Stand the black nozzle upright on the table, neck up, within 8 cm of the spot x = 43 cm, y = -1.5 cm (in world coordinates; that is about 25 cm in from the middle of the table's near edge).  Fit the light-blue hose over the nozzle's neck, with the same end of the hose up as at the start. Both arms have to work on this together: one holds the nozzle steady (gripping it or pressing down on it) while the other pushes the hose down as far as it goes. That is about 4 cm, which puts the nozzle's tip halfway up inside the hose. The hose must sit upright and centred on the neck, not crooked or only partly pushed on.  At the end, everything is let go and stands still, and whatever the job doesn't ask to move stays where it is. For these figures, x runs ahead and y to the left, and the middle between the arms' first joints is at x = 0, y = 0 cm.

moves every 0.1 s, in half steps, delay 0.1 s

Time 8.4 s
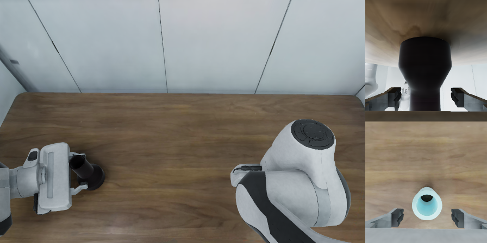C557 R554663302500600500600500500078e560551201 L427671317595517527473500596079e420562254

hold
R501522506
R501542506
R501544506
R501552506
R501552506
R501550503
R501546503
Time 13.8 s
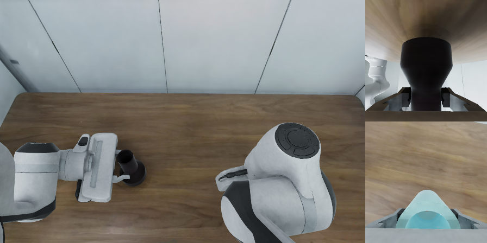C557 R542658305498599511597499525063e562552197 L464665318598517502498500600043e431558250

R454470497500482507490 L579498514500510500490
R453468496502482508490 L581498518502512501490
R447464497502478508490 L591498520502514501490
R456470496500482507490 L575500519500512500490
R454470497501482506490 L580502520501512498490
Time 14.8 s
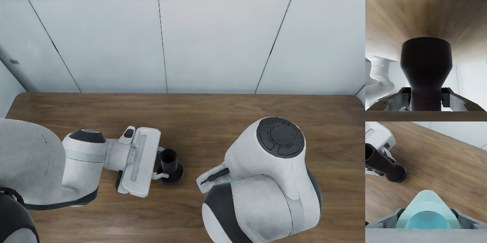C557 R529649307493598518590499544063e564552194 L492664318597518485516500599043e439559253

R450468497500480507490 L572516524498514499490
R456472496500482507490 L563516523499512497490
R458474495500482507490 L553524521499510497490
R463476495500482507490 L539530520499508497490
R465478495498482506490 L532534520498506499490
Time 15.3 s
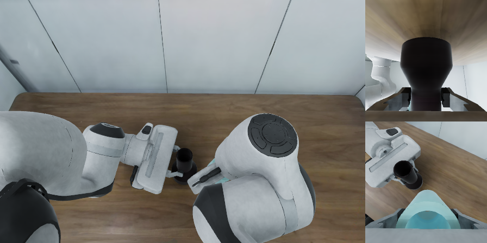C557 R522645308490597520585498553063e565553193 L502665319596518477523500597043e442562257

R468480494498484506490 L529534518
R473482495498486506490 L525530516501506498490
R473484495498488506490 L521526516
R474484496498488506490 L519524515
R473482495498488506490 L515524514
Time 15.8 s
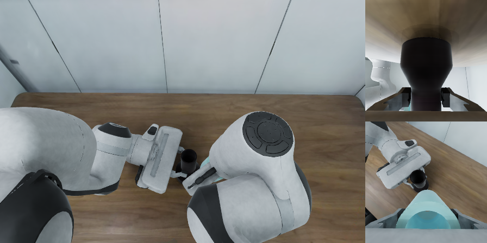C557 R519642308488597522581497559063e566553193 L504669320595518475525501597043e444564260

R476484497498488506490 L513522513
R480488494497492508490 L512518510
R484492495496494507490 L512514510
R487494494496496507490 L512512510
R489494495496496507490 L512512510
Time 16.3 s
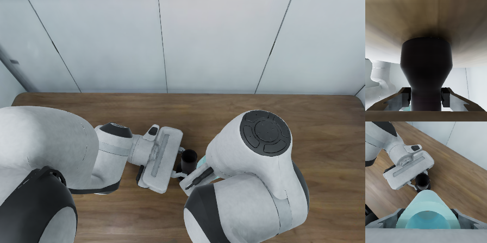C557 R517641308487597522579497561063e566553193 L504670320595518475525502597043e444565262

R490494494496496507490 L512512510
R492494495497496505490 L511512509
R498496496 L507510507
L504506505
L502504501
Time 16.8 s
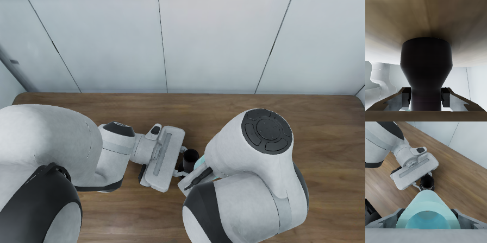C557 R516640307484596521578500563063e567553194 L506671321595518474526500596043e444566263

L498504499
L498504499
L498504499
L498504499
L498504499
L498504499
L498504499
L498504499
L498504499
R490506520 L498504499
R480510539 L498504499
R466516557 L498504499
R457522568 L498504499
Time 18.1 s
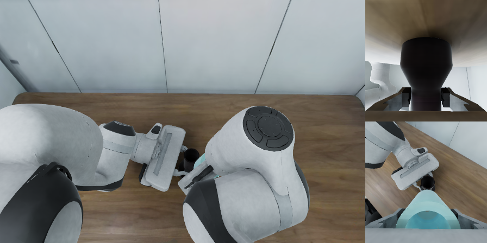C557 R515640309483596520577500563063e566552196 L506671322595518474527500596043e444566263

R460524560 L498504499
R460526555 L498504499
R462524552 L498504499
R469518542 L498504499
R469514537 L498504499
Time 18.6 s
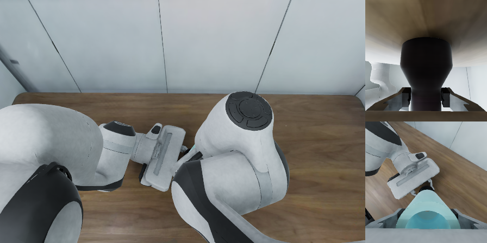C557 R510643317483597519577501564063e562551206 L506671322595518474527500596043e444566263

R471514534 L498504499
R475512529 L498504499
R477512526 L498504499
R482512522 L498504499
R485514516 L498504499
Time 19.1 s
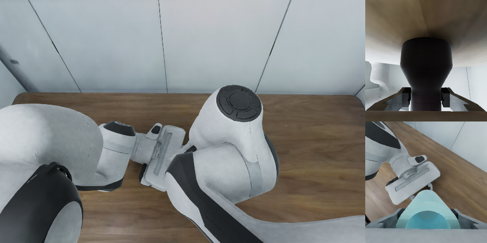C557 R508643320483597519576501564063e561550210 L506671322595518474527500596043e444566263

R486514515501504498490 L498504499
R487516513 L498504499
R486518515497504493490 L499504497
R486520515494504491490 L499504497
R485522516489504488490 L499504497
R487524518485504483490 L499504497
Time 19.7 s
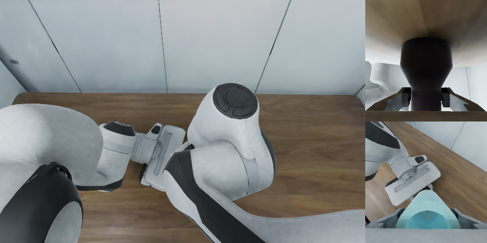C557 R507644320485597516577501564063e560550212 L506671322595517474526500596043e444566263

R488520519481504481490 L499504497
R491516518480504480490 L499504497
R490514515481504481490 L499504497
R493514512482504479490 L499504497
R495514508487504483490 L499504497
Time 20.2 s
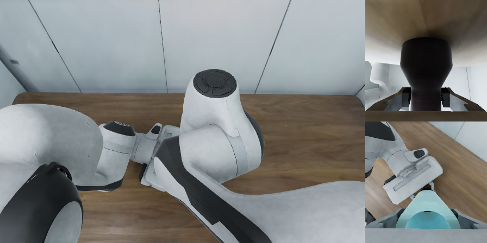C557 R506645321493600505577502564063e557550218 L506671322595517474526500596043e444566263

R497514505490504486490 L499504497
R498514506493504489490 L499504497
R500514504495504492490 L498504499
R500512504497502493490 L498504499
R500512504497502493490 L498504499
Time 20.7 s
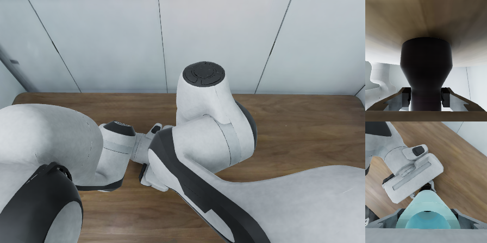C557 R505646321497600501577502564063e556551221 L506671322595517474526500596043e444566263

R501510503499502494490 L498504499
R501508503 L498504499
R501504503 L498504499
L498504499
L498504499
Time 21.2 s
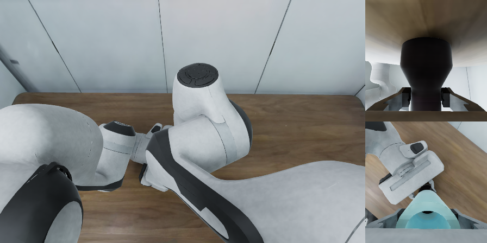C557 R505647322500600500578500563063e555551223 L506671321595517474527499596043e444566263

R501496503 L498504499
L498504499
L498504499
L498504499
L498504499
L498504499
R500508500 L498504499
R500518500 L498504499
R500528500 L498504499
R500536500 L498504499
R500538500 L498504499
R500536500 L498504499
R501534498 L498504499
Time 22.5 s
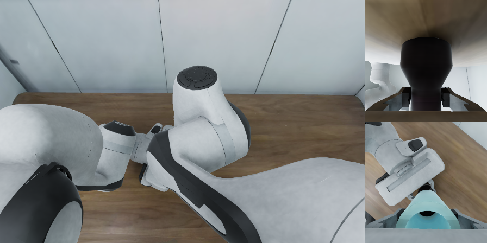C557 R505651322500600499578500563063e554551224 L506671322595517474526499596043e444566263

R501530498 L498504499
R501528498 L497504498
R501528498 L497504498
R501524498 L498504496
R501520498 L498504496
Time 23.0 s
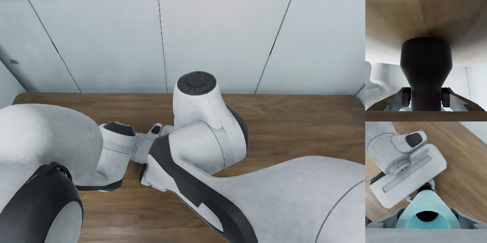C557 R505654322500600499577501563063e554551225 L506671322595517474526499596043e444566263

R501514498 L497504498
R501512498 L497504498
R501510498 L498504496
R501510498 L498504496
R501510498 L498504496
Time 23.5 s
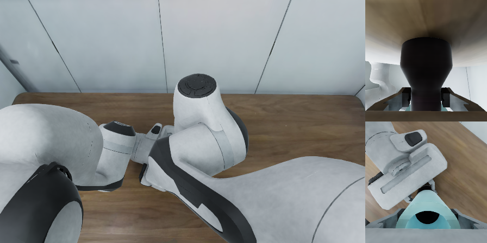C557 R505654322499600500577500563063e554551226 L506671322595517474526500596043e444566263

R501510498 L498504496
R501510498 L498504496
R501510498 L498504496
R501510498 L498504496
R501510498 L498504496
R501510498 L498504496
R501510498 L498504496
R501504498500500500515 L498502499500498500535
R500498500500500500515 L498500499500498500535
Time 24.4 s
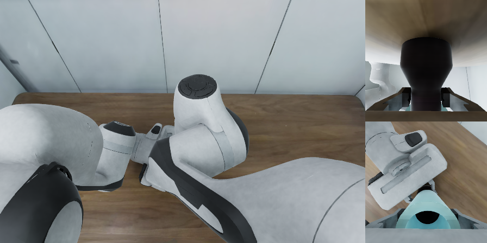C557 R505654322499600501577500563064e554551226 L506671322595517474526499596051e444567264

R500490500500502500513 L493496500497500501527
R500478500 L488486504498500499506
R499450502 L463470514
R499428502 L443462519
R500424500 L439458518
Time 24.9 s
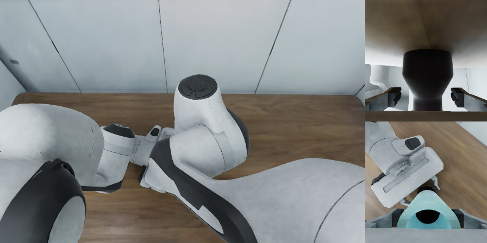C557 R505652323499600502578500563077e554551224 L503674322595518476525500597079e444567265

R500404496 L428428516
R503390492 L424402516
R503410492 L443406509
R503436492 L461422501
R503466492 L484442492494504501500
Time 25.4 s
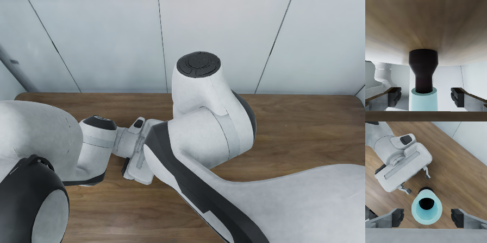C557 R505638323499600504578498563077e556551219 L492667327596517477524497597079e440566263

R503484492494500498500 L494456487493506503500
R500490496494500498500 L495464485492506502500
R498492499 L495464485492506502500
R497494501 L496466488494504501500
R497498501 L495474492
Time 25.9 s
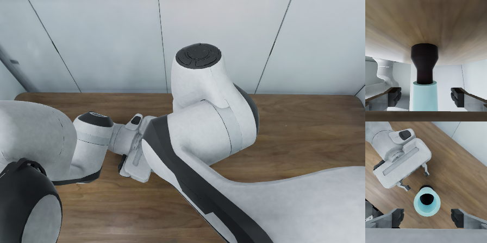C557 R505636322500600501578499563077e556550218 L492663326595517475526499597079e439564261

L494486494
L496496495
L496504495
L498506496
L500504500
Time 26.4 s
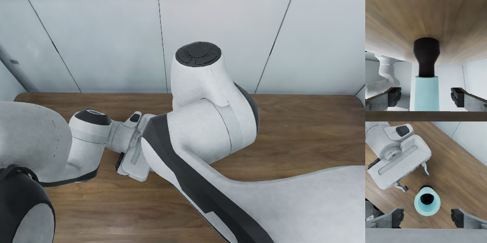C557 R505636322500600501578499563077e556550218 L491661325595518474526500596079e439563259

hold
hold
hold
hold
hold
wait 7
